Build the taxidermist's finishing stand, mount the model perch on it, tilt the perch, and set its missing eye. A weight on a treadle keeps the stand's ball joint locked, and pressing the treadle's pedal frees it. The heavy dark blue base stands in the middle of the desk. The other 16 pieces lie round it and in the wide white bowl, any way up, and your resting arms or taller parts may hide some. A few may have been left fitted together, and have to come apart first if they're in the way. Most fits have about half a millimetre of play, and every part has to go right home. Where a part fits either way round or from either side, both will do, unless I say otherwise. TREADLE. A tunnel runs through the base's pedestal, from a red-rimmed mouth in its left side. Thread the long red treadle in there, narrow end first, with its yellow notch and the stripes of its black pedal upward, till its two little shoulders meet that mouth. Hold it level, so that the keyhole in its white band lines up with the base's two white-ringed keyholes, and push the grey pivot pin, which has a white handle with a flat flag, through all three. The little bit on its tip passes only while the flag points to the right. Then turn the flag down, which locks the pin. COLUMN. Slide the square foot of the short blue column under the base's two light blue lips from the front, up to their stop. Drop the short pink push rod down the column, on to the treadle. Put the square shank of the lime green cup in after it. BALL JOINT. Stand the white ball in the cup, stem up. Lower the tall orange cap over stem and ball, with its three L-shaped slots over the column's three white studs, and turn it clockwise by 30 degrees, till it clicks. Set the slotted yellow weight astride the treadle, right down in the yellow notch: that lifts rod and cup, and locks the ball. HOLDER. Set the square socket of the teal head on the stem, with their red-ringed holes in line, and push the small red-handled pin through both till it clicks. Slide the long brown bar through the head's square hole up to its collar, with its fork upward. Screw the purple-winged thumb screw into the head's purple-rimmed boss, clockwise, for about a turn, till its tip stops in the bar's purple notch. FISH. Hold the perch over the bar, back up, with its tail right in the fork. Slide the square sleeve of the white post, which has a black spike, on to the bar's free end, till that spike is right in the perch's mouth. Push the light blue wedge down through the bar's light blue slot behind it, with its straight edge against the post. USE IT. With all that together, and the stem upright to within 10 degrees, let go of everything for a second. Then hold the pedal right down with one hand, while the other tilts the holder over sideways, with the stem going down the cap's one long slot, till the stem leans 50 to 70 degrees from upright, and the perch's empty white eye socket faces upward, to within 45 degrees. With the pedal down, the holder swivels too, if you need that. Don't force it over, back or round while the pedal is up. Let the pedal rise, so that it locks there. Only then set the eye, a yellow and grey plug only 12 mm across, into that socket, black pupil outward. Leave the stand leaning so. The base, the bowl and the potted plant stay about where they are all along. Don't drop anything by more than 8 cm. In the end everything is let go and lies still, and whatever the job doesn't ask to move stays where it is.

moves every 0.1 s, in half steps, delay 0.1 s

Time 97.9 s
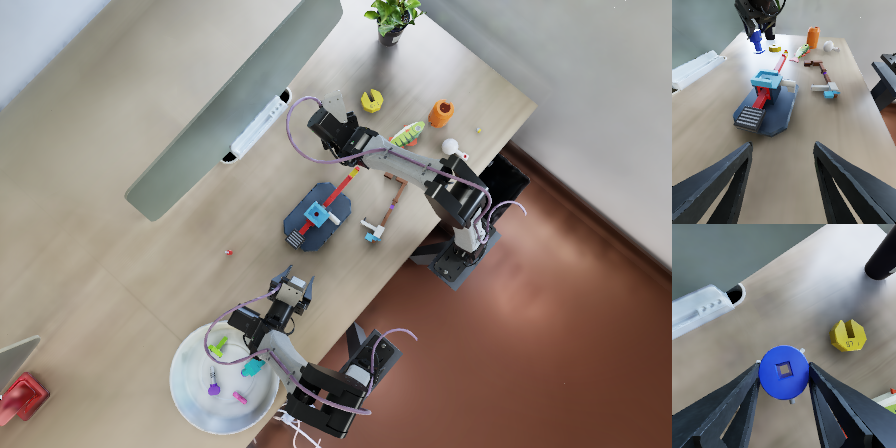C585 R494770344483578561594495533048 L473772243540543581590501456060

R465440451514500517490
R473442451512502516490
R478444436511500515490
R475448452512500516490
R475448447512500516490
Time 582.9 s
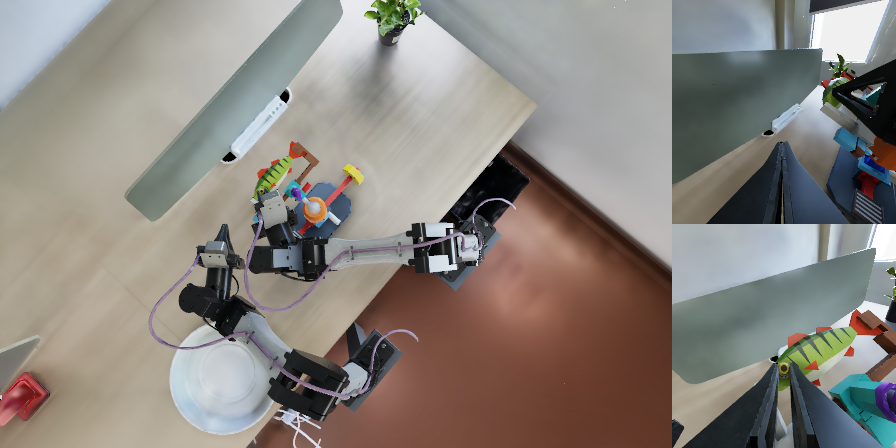C585 R452735290459524588591514539011 L429740270504514599600501496000

R500502497
R500502497
R500502497
hold
R500502497
R500502497
hold
hold
R501502499500500500514
R501502499500500500511
R500502500500500500508
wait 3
R501496499
R502492496
R503488494
R504484496
R507480496
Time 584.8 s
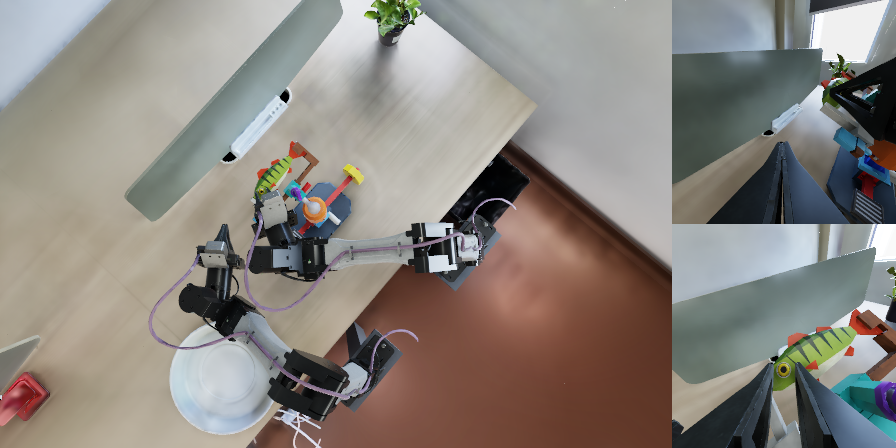C585 R452735290459524588591514539021 L429740270504514599600501496000

R507476493
R509470492
R510464490
R510460488
R510454488
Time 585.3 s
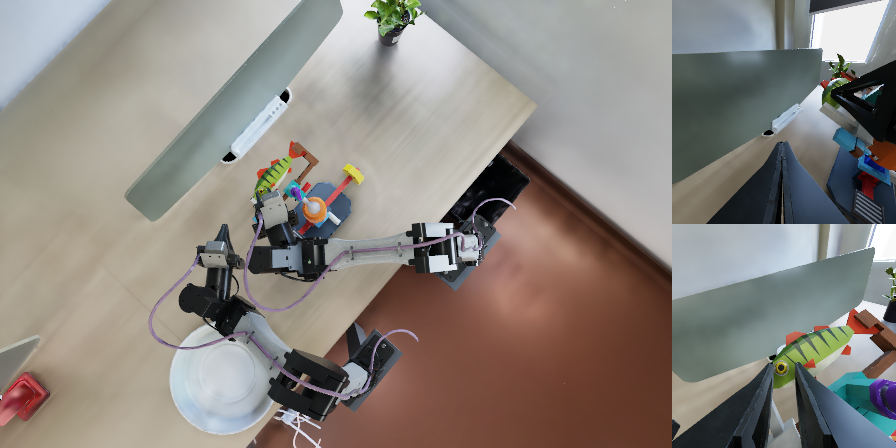C585 R453736290460525588591512539021 L429740270504514599600501496000

R509454489
R509456492501500507500
R509456495501500507500
R509456495501500507500
R509456495501500507500
R509456495501500507500
R509458495501500507500
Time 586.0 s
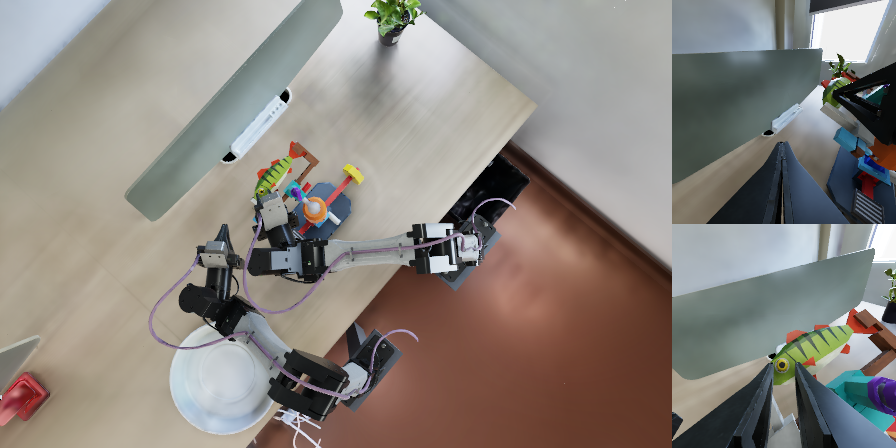C585 R453735289460526588591511539021 L429740270504514599600501496000

R507462496501500507500
R504472499501502507500
R500488500
hold
R499510501
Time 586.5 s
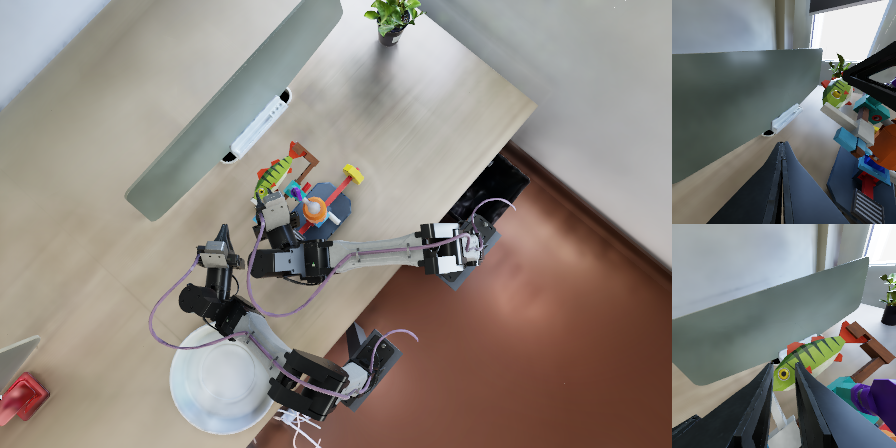C585 R454729288459523588591515538021 L429740270504514599600501496000

R497510500
R497510500
R499510499
R499510499
R497510500
R499510499
R499510499
R499510499
R499510501
R499508501
R499508501
R499508501
R499508501
R503500497 L497498491500500500514
R507490493 L492496483500500500509
R516472485500500500506 L491492467500500500517
R526452478499500501506 L490486452500500500509
R532432473498500504510 L491480443499500501518
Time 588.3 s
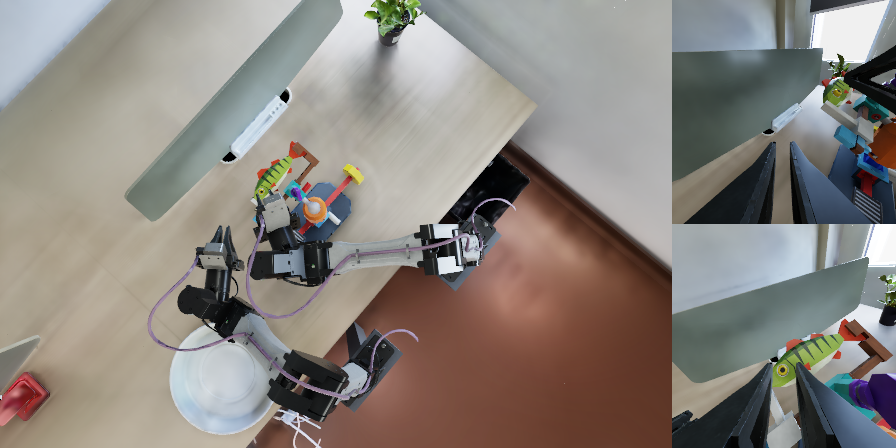C585 R455730287459524588591512539025 L428741268504515599600500496016

R538416476500502508507 L496474443500502503513
R540408482500502511500 L506472454500504503507
R539412489500504511507 L508476459501506501509
R536420491500504511507 L508480465501506501508
R531432493500504508500 L508480471501506501500
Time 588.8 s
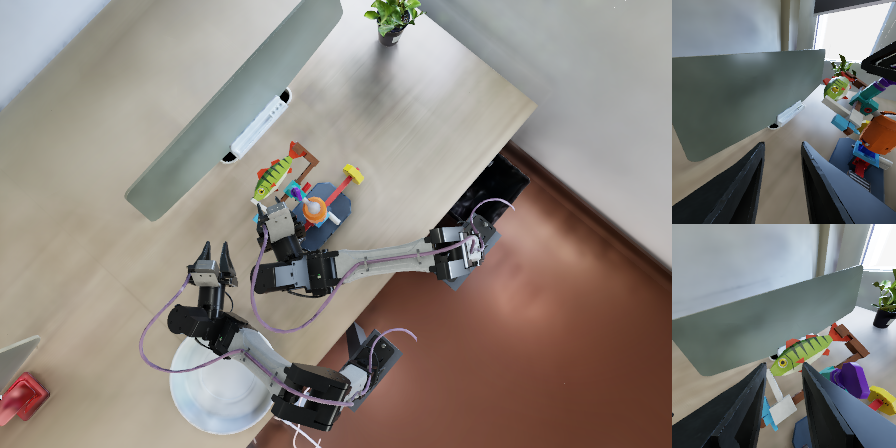C585 R458722282459525588591512539039 L425739258502515599600499498039

R530440494500502508500 L507480475501504504500
R528440495500502508500 L506476478501504504500
R526444498498502510500 L506476483503504506500
R524440499498502510500 L506474483503504506500
R526438498500502511500 L505472482503504506500
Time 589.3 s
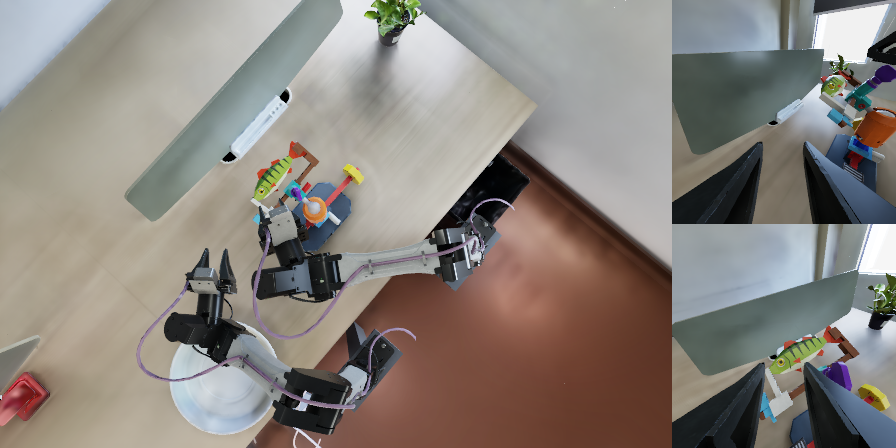C585 R460720280459525588591510539039 L425739255503516599600498497039

R526438498500502511500 L503470480503504506500
R524444499500502511500 L503470483503504506500
R521446499500502511500 L505472490504504507500
R521450502500502511500 L506474495504504507500
R518450502498502513500 L506474495503504506500
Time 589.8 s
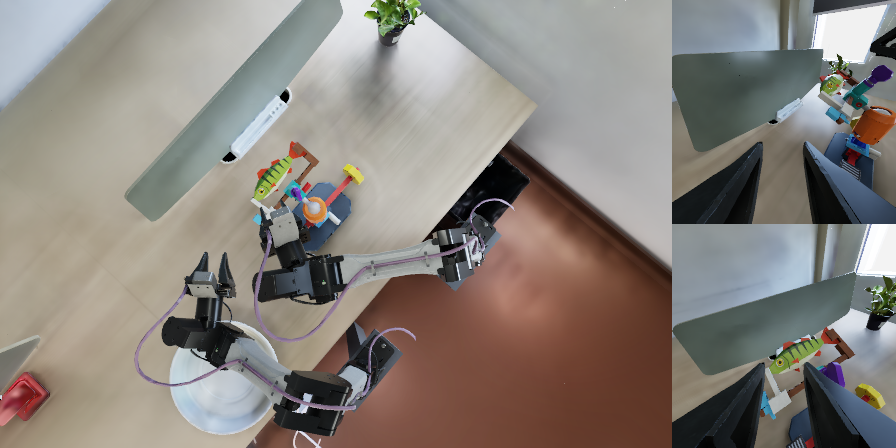C585 R461719279459525588591510539039 L425738253503516599600498497039

R517450503498502513500 L506474495503504506500
R517450503498502513500 L506474495503502506500
R515454502500502511500 L504476496503502506500
R513470502498502507500 L502484496
R504490502 L499496499
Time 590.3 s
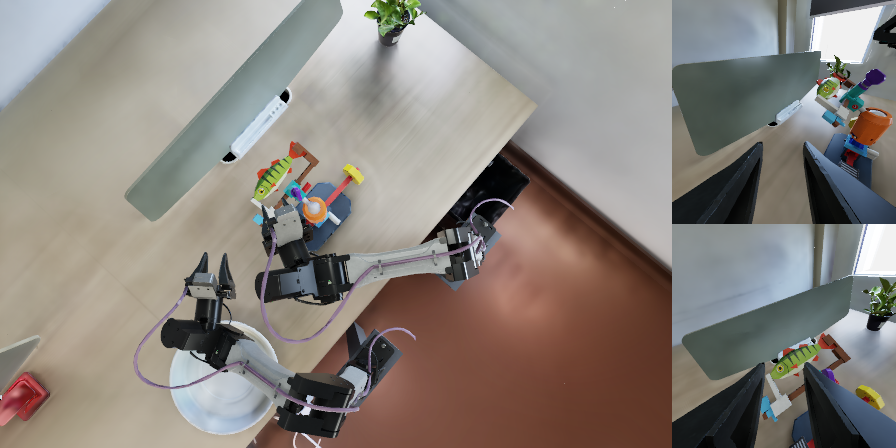C585 R463711280459523588591516538039 L426735253504515599600501496039

R499508499 L499502499
R496514498 L500504500
R494514500 L500504500
R494512500
R494512500
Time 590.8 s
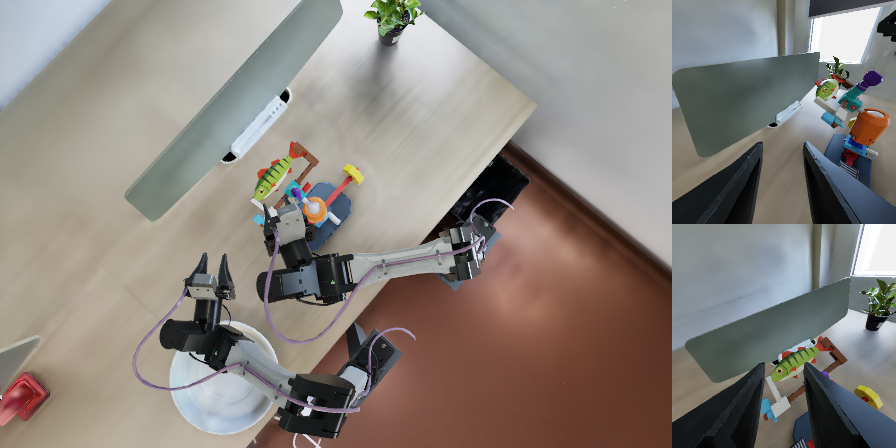C585 R464711280459523588591516538039 L426735252504515599600501496039

R494512500
R494512500
R494510500
R494510500
R496510498
R496506498
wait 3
